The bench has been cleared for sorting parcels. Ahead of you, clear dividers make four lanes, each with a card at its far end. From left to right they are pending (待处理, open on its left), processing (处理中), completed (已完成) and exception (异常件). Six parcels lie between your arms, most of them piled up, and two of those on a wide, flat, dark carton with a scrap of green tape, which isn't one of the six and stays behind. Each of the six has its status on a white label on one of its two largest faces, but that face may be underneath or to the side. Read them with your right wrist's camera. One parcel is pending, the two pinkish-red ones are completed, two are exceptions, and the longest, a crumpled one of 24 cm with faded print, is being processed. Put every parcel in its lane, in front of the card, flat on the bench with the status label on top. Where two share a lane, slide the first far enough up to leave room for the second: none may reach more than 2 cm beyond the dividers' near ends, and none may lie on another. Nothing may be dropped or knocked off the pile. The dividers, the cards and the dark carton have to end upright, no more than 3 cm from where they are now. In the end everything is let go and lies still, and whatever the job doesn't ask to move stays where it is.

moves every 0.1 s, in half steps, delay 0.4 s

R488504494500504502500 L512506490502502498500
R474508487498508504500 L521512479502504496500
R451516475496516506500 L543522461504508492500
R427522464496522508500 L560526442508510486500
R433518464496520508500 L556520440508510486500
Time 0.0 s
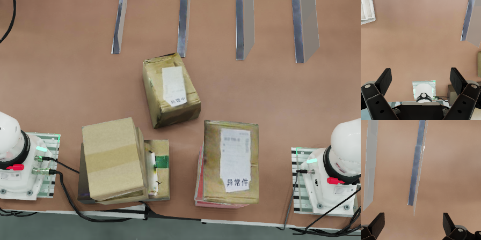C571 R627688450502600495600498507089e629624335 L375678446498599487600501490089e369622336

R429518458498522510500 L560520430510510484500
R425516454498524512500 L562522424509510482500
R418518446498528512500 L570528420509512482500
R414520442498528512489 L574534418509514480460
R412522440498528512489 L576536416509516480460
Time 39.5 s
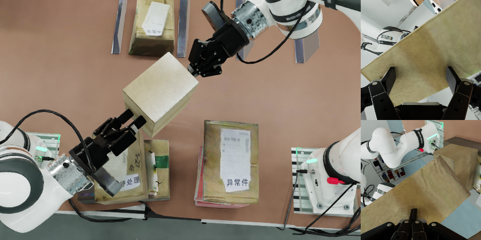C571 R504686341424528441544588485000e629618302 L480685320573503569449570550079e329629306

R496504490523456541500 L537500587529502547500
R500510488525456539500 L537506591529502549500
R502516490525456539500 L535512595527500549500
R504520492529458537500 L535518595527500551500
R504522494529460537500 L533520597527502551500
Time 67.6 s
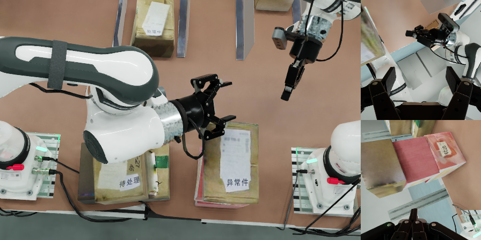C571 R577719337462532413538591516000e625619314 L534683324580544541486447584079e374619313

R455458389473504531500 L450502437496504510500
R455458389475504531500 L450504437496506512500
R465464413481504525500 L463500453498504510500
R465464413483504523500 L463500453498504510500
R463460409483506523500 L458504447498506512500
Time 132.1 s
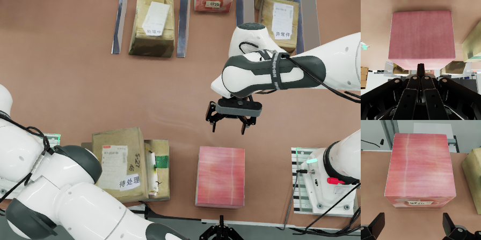C571 R539753324493583444400497509089e618619306 L532752260508559580401500510001e435682272

R504496498
R504496498
R504496500
R504496500
R504496500
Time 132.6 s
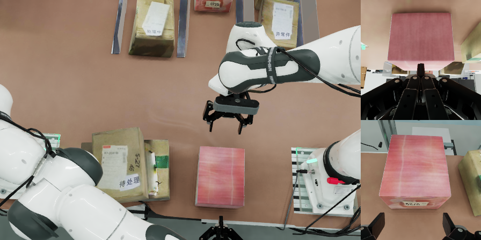C571 R538754324492581442400497509089e617619308 L533752260508559580400501509001e435684271

R504496500
R504496500
R504496500
R504496500
R506498500
R506502498
R506504498
R506504498
R504504500
hold
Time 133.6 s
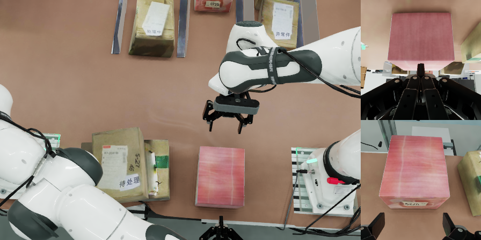C571 R538752324492582443400496508089e617619307 L532752260508559580400501509001e435684271

hold
hold
hold
R498516500 L500514500
R498532498 L500530502
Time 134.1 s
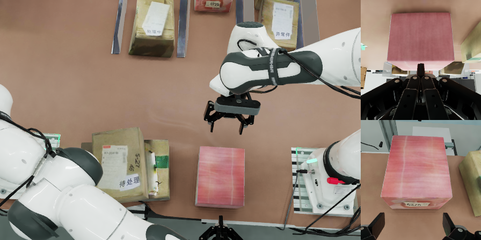C571 R538753323492582443400497508089e617619307 L532753260508559580400500509001e435684271

R498562496 L500558504
R496588494 L502582504
R494584494 L504576502
R490594488 L506588504
R486602486494496502500 L508594504498498494500
R484590486496496502500 L510580504498498494500
R483580476494496502500 L510570514498498494500
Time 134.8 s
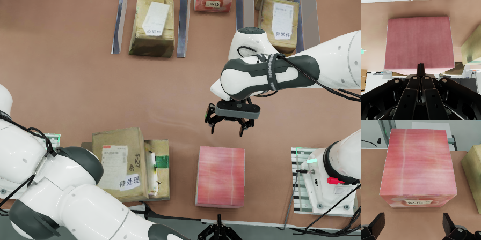C571 R540760323492583445401497510089e615620310 L531760262507559581401497511001e436685272

R483568466494496502500 L513556522500496492500
R481548463496496504500 L515536526500498492500
R483534462498496504500 L515522528500498492500
R487524464498494502500 L515512528500498492500
R491520464498494502500 L513504528502498492500
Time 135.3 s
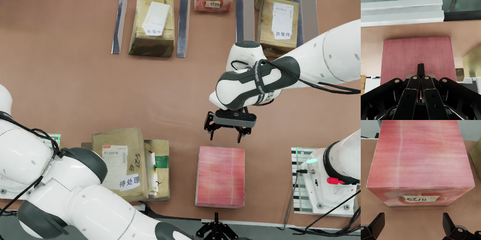C571 R539773320492583444401498511089e609622319 L531773265506559580401496510001e437690273

R493518462496494500500 L513496530504498492500
R495516458494494500500 L511492534508498492500
R496514446490494498500 L513490546510498492500
R498514436488492496500 L516490558512496492500
R502512424486490496500 L518486570516496492500
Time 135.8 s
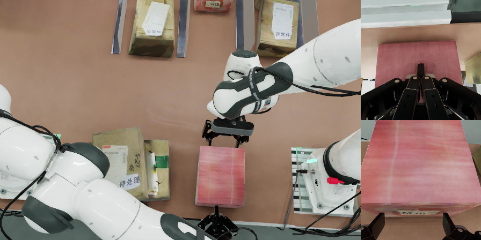C571 R538775315492583444400497509089e607623320 L532775269505560580400496509001e438689275

R506510414484488494500 L518482582518494493500
R506490420482488493500 L516460582520494489500
R508472426480488489500 L516438582524494487500
R508456430473488483500 L521418587527496479500
R510442434465488477500 L527404595531496473500
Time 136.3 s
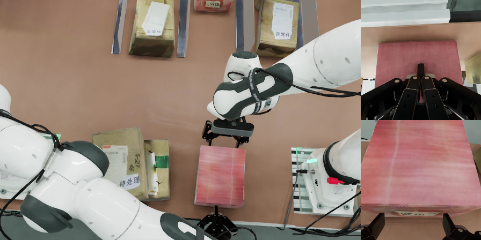C571 R539775315492582444400497510089e607623320 L531775269505560580401496509001e438687276

R512440442465486475500 L529404599531496471500
R513446448467486477500 L531414603529498473500
R510464444473486481500 L529434599527498479500
R510478440478486485500 L527450593526498485500
R510488434480486487500 L527462587524498487500
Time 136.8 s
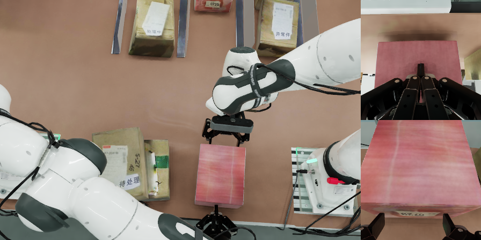C571 R539768316496578438401504510089e608623320 L532767270509557582400504508001e437682276

R510492432482486489500 L528468583522496489500
R512494430482486489500 L528470581522496489500
R512494430482486489500 L530468581520496489500
R512494430482486489500 L530468581520496489500
R512494430482486489500 L528468581520496489500
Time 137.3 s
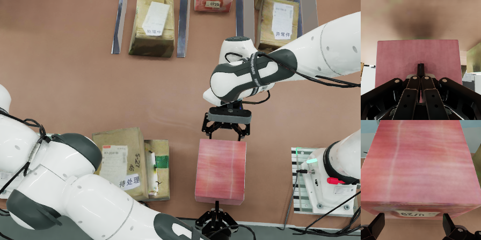C571 R539765317498577436401506510089e609623321 L531764272511555583401507509001e436677277

R510488438475484483500 L536464581523496481500
R509484448467482477500 L542458581525498473500
R509480456459482469500 L544452585531496463500
R507482460451484463500 L542446587533496457500
R507486468445488458500 L538442587537494451500
R509490474443490454500 L538440587537494449500
R509492480443492450500 L537440589538492447500
R512494488444494448500 L537440589536490445500
